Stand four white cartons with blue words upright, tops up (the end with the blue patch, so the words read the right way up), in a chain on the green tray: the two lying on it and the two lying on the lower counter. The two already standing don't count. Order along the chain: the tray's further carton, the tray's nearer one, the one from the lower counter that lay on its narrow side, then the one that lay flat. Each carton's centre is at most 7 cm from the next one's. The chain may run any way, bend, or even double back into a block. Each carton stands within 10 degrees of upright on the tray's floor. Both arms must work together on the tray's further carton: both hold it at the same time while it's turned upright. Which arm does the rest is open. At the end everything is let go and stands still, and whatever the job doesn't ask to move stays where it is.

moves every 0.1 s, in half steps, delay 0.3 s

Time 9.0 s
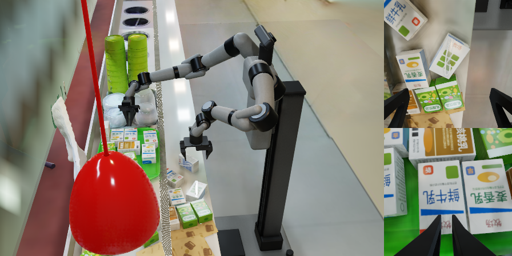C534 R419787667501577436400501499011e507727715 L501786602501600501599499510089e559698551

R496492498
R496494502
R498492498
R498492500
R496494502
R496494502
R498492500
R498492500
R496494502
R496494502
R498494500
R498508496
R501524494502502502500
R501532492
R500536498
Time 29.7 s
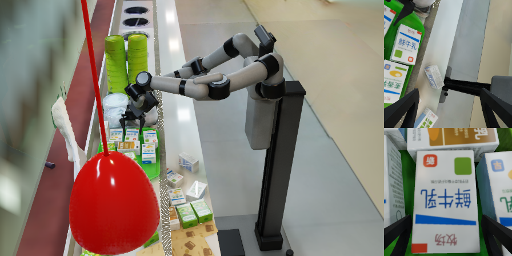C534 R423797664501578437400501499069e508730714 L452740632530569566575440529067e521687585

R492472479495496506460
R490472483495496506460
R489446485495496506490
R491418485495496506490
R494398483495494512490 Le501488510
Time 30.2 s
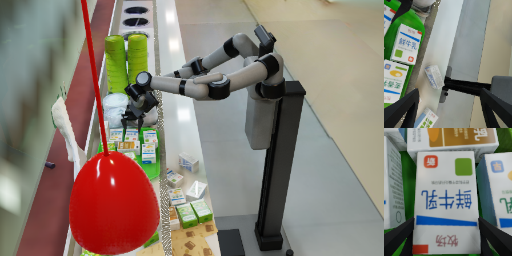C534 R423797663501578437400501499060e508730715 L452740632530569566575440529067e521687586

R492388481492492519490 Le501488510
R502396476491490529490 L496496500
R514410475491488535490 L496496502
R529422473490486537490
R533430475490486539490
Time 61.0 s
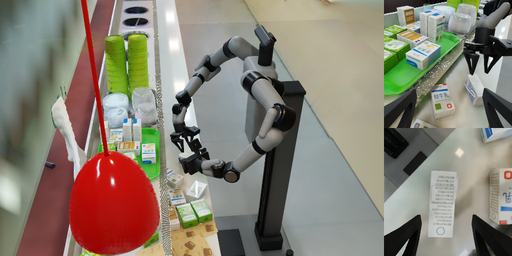C534 R490807644526592470434495425055e524734734 L490770591449521583583489554073e573697548

R514520501497504490500
R514520499497504490500
R514520499497502490500
R514516499499502492500
R514512501499500494500
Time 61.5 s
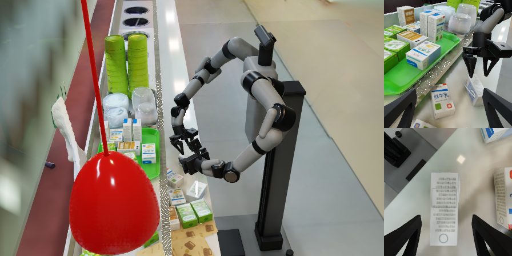C534 R491810644531589467431498428055e524737733 L490770591449521583583489554073e573697548

R512510501
R512510503
R512510503
R512510501
R512510501
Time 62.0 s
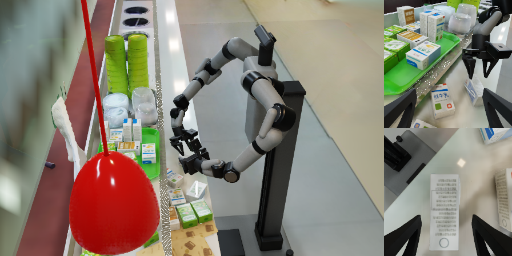C534 R491811644533588466430499429055e525738733 L490770591449521583583489554073e573697548

R512510501
R512508501
R512508501
R510508503
R510506503
R510506503
R508506503
R508506503
R510506503
R508506503
R508506503
R510506503
R508506503
R510528503502500496500
R512550505
R512554503
R510542501
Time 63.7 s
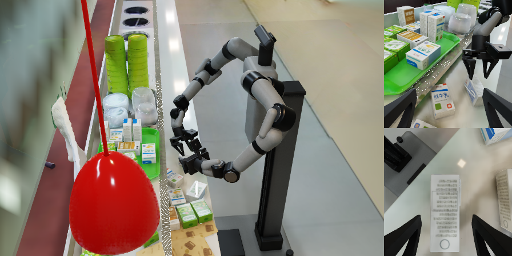C534 R491812644534587465430499429055e525739733 L490770591449521583583489554073e573697548

R508532497
R508530499
R508524501
R508518501
R504512500
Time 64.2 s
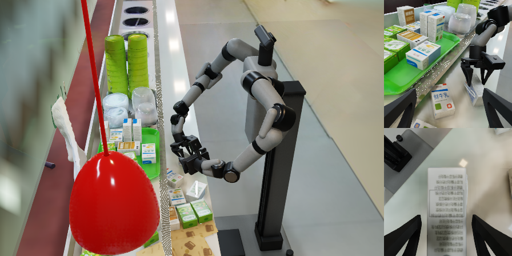C534 R492821644535587466430500429055e525743730 L490770591449521583583489554073e573697548

R504510500
R506508503500500498460
R506508501500500498460
R506506501500500498460
R506506501500500498464
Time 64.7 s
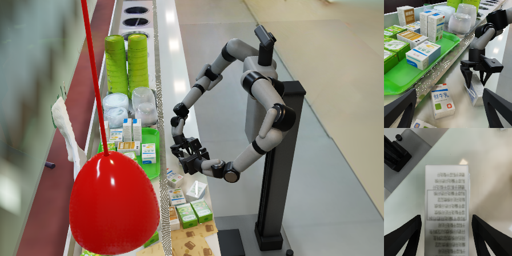C534 R492824644535587466430500429049e525744729 L490770591449521583583489554073e573697548

R508506503500500498464
R506508503500500498464
R510478505504498504490
R513448507505494511490
R513428507507492515490
R494430524510490523490
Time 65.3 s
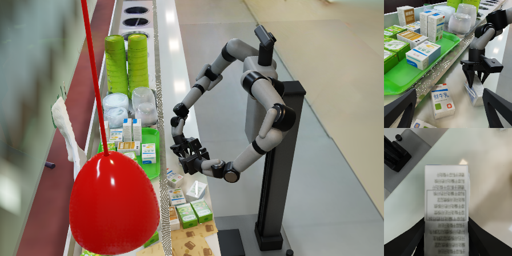C534 R492823644535587466430500429037e525743730 L490770591449521583583489554073e573697548

R484434537513488531490
R489466533510492521490
R485468531510492521490
R480458536511488529490
R476442544512484537490
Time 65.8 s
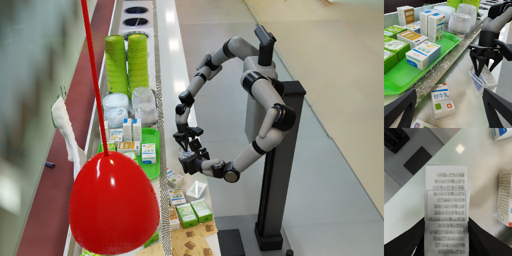C534 R493808647522594474437493423037e526732737 L490770591449521583583489554073e573697548

R470440545514486538490
R471444547515486536490
R476444546515486536490
R472446544512486537490
R472446540512484537490e523428516
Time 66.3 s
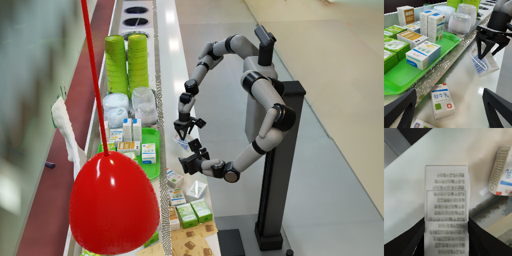C534 R488796656498599484450485415037e528719743 L490770591449521583583489554073e573697548

R470452537514484538490e521430510
R465450535514484538490
R461456524511486535490 L492524517490494495500
R468468521509486529490 L487550535479488492500
R478480516508488523490 L488552545479488492500
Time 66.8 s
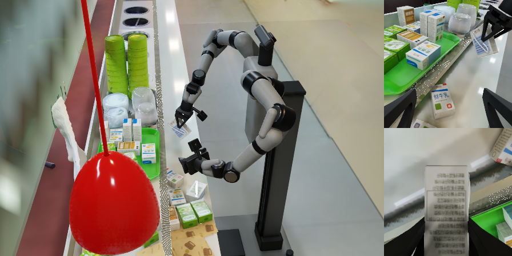C534 R481785665469595493467483407037e533705747 L490770591449521583583489554073e573697548

R475480512510490523490e505470494 L485548547481488492500
R471482509509490527490e501472490 L482552542479486492500
R465478505507490527490 L484548545481488492500
R455482504507490527490 L483548547481490492505
R458492500507490527490 L482552544479488492505
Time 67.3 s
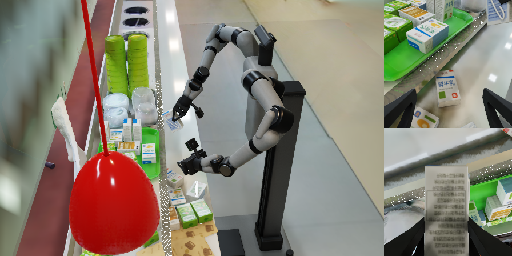C534 R475779669449586496482485403037e535699747 L487782598442539572576493565073e571700548

R464498499508490525490 L486546543482490494500
R462500494508490525490 L486548545482490494500
R458502494507490527490e479506484 L482556540479488492500
R464504495504492520490e481504484 L486548541485490493500
R464502495506490521490 L487544533488492495500
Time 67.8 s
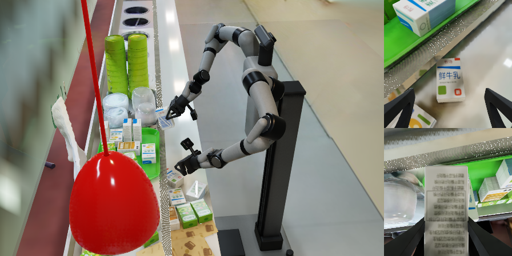C534 R465776669431573496495490401037e534698746 L483796607439556556568501574077e565708548

R454496494506492523490 L486550519486492495500
R463502490504492518490 L489552513486492495500
R478506496501496512490 L491530515494496497500
R482508496501496510490 L489522509496498500500
R480510498501496508490 L486522499494498499500
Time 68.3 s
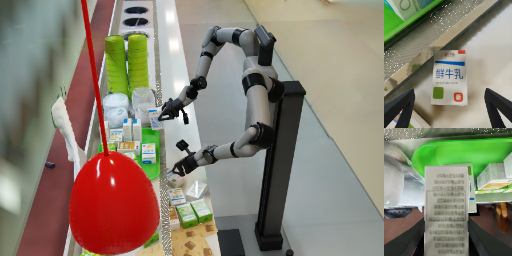C534 R455777669419559494504497400037e529701742 L480807614438566542562507578077e558719551

R480508496501498508490 L488524497492496499500e500532504
R482504496499498506490 L490518503e504532504
R484500496499498506490 L497518506
R484500498499498506490 L501516506498500498500
R486502499 L496512502
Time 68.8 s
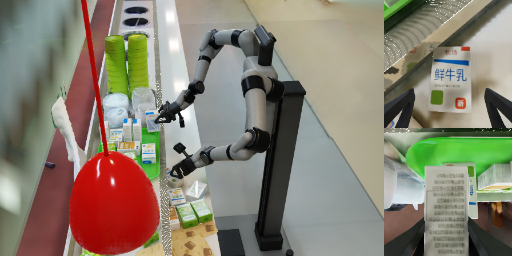C534 R451780668416554493508499400037e527704741 L477813615438569538560510579077e555725553

R486500497499500506490 L492512497
R488500495499500506490 L492512497496496500500
R488498497 L494510497
R492498499 L496506500e508516501
R494494501 L496504496e508514499
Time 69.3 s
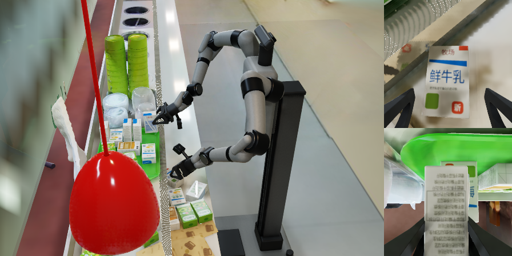C534 R448781668415552492509501400037e526706740 L477816616439570537560510579077e555728554

R496496500 L502502502
R496496500 L504502500
R496496500
R496496502
R496496502
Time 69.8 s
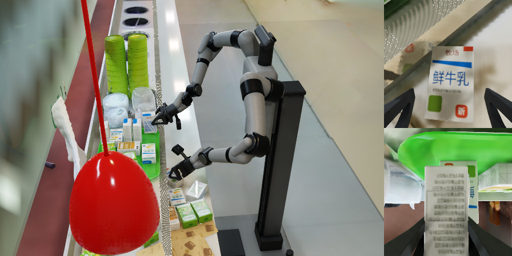C534 R447781667415551492509501400037e525707739 L476817616438570535558511581077e555731554

R498496500
R498494500
R498496500
R496496502
R498496502
R498496500
R496500502500500504490 L502508500
R494506501 L504514498500498500500
R496510500 L500518498
R498510500498498504490 L496522496
R498510498 L490524497
R498512500 L488526499e507534509
R500514498 L490526499e511536509
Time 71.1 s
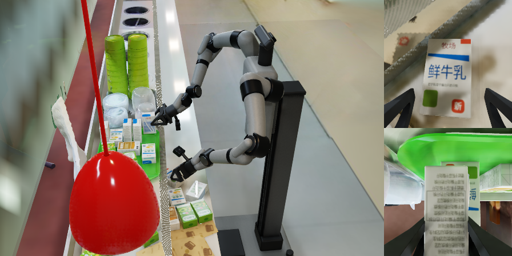C534 R446782668414550492509501400037e525708739 L477820616439571535559511580077e556732555

R498512496498498502490 L498528502
R498516498 L501524506
R498522500 L496516498
R500516498 L492506497
R500508496 L492504495
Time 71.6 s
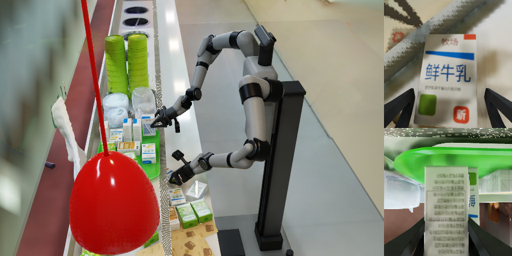C534 R446785668413549491510500401037e524710738 L476825616438570535558511580077e557738556

R498500498500500502524 L494504497500498502460e510514501
R498498496500500502524 L494502497500498502460e510512501
R498498498500500502522 L502502502502500500460
R500502502500500502505 L502500502502500500460
R502502504 L502500504502500500460
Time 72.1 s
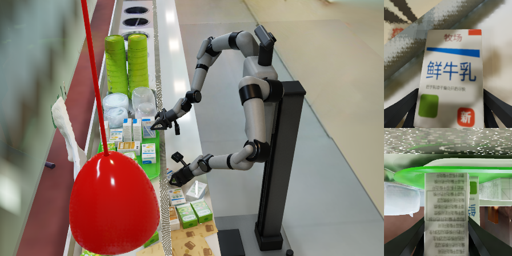C534 R446788667413549491511500401046e524713738 L475827615438570534558512581064e557740557

R502504504 L502500504502500498460
R504504504 L502502504
R526486506 L513486509
R547466509 L527470517
R547464511 L525468514
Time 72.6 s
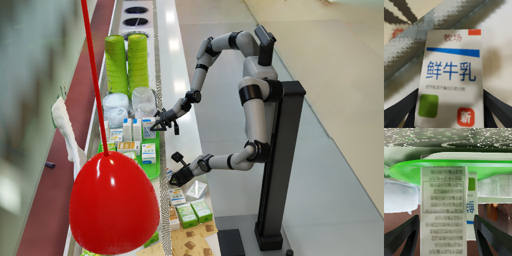C534 R445787667412547490511500401059e524712738 L475827615437570534558512581063e558741557

R535468515498500496500 L523458508505502507490
R533470513497498492500 L530444503509502511490e535468475
R531476509499498490500 L528444505509502511490e534470477
R530480503497494486500 L528446505513504511490
R532484501494492481500 L530440505517508514490
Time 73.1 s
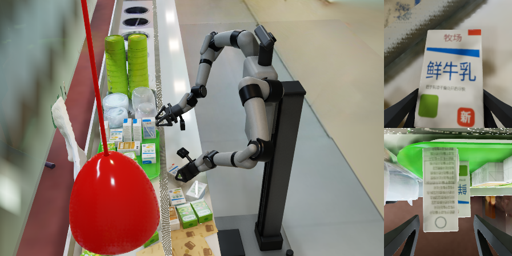C534 R453779667413548488512498401059e528706741 L483821619439569538560509580063e561736554

R524484502495492485500 L522444504515508513490
R520482500496492482500 L509452509519508516490
R525476494492488477500 L500450516524512518490
R527468493488486475500 L490448525530516521490
R529472495489488473500 L478452522530516523490
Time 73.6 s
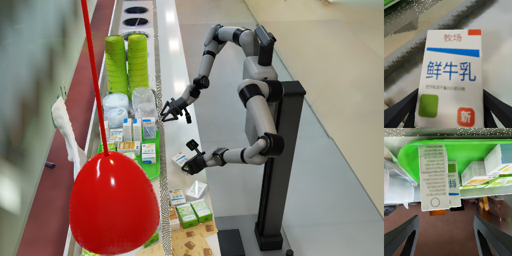C534 R460774666421557480518491402059e533698745 L490808620435558549563506577063e567727549

R529472495490488475500 L472458515528514525490
R529472491490486475500 L474458520530514523490
R529474491488486475500 L476454524532514523490
R529472493488488475500 L476454524532514523490
R529476491491488473500 L474454522532514521490
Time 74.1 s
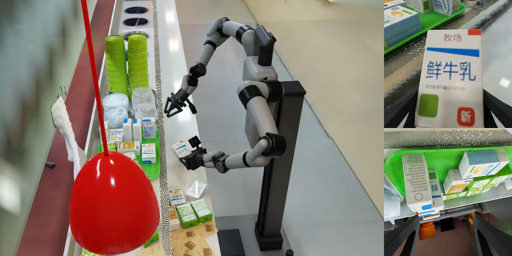C534 R467767662438570465526476406059e538690746 L488797625436533569573499568063e569728549

R527476491490488475500 L474454522532514521490
R528480485490488475500 L472450521532512523490
R530484479490488477500 L472452519532512523490
R519492486493492485500 L481466512523506514490
R518500482495494489500 L483474508515502509490
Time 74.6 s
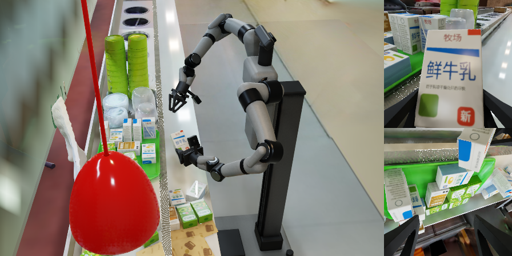C534 R474760657459577451530461413059e540686746 L484788631444502583583497556063e568738552

R516506479497496492500 L485478505513502509490
R514506477497496492500 L486476503513502509490
R514508483499498494500e489498491 L486478501511502507490
R511508489501498494500e493496491 L488482499509500507490
R511506491 L486482499507500507490
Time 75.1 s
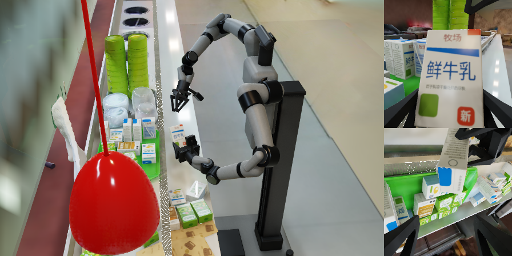C534 R478757652470578445531453417059e538685745 L481783634451485586587497550063e566746556

R507502491498498496500 L488484499507500507490
R507504493 L490484499507500507490
R507504493498500496500 L488484497508498505490
R507504493 L488484497508498505490
R506506497 L488486495506498505490
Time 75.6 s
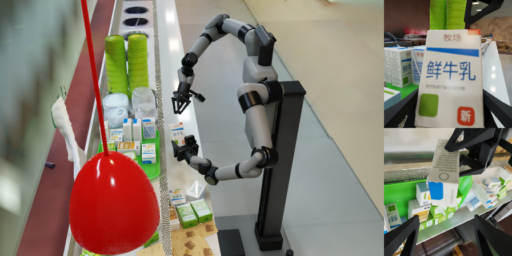C534 R480758649474578444531452418059e536685744 L481781635454479586588497547063e566748558

R504504498 L490488495
R504504502 L492490495
R504504500 L492490495
R502506502 L490490495
R502506502 L491490493
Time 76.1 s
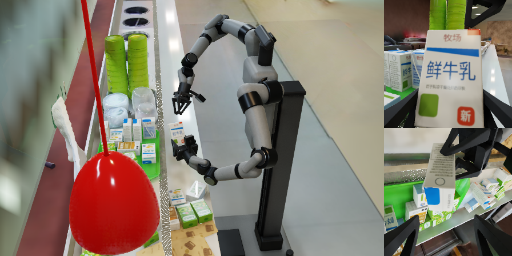C534 R481758648475578443531451419059e535686743 L480780636455476586589497546063e565750559

R504504502 L491490493
R504504502 L490490495
R502506502 L490490495
R502506504 L490490495
R502504502 L491490493
R504504502 L493490493
R504504502 L494490495
R502506502 L494492495
R502506502 L494494495
R504504502 L494494495
R504504502 L494494495
R502506502 L494494495
R502506504 L494494495
R502504502 L494494495
R502504502 L494496497
R502504502 L496498498
R504504502
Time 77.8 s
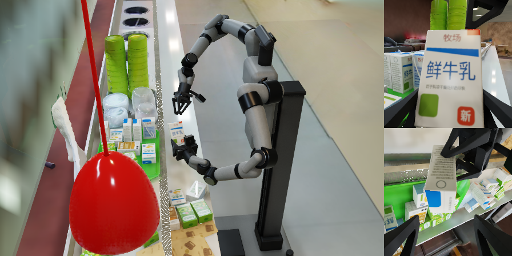C534 R481758648475578443531451419059e535686743 L480779635454475585588498547063e565750559

R504506502
R502506504
R502514504502500496500
R503522506505498494500
R499538492505500494500
R496552478
R495552469
R492548475
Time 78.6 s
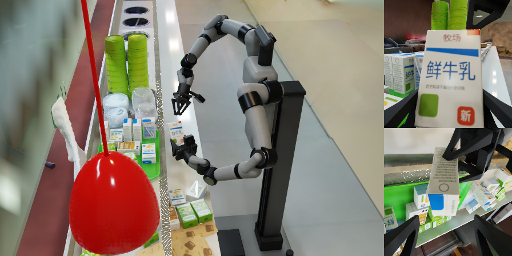C534 R480759648476579443531451419059e534687743 L479779635454475585588498547063e565750559

R496538484
R497530488
R499520494
R498516500
R500510504500500500460
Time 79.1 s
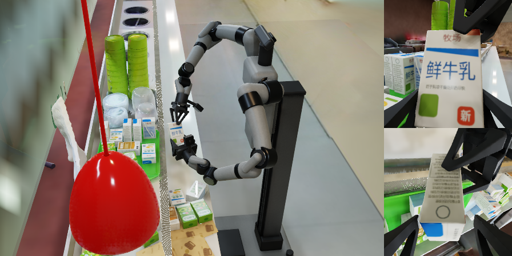C534 R478768641477579443531451419059e527693739 L479779635454475585588498547063e565750559

R500508504500500500460
R502508504500502498460
R504508502500502498464
R504506502500500498465
R502506504500500498465
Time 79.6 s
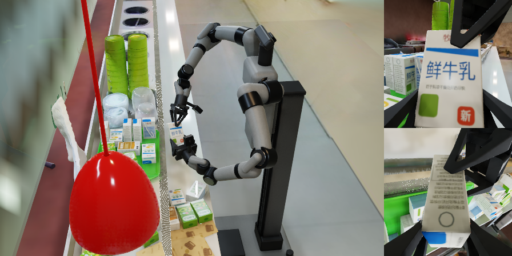C534 R478770641477579443531451419036e526694739 L479779635454474585588498547063e565750559

R504506504 L502502502498500500522
R504506502 L502502502498500500522
R504506502 L502502502500500500520
R502506502
R502504502 L502504500
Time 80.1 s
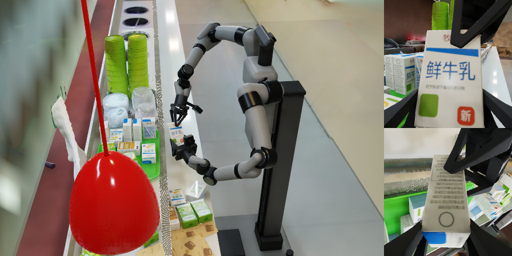C534 R478770641477579443531451419036e526694739 L479778635454475585588498547071e565750559

R502504502 L502504500
R504502500 L502504500
L519508474
R502504502 L533510447
R502504502 L539514431
R487502511510506503490 L542518436
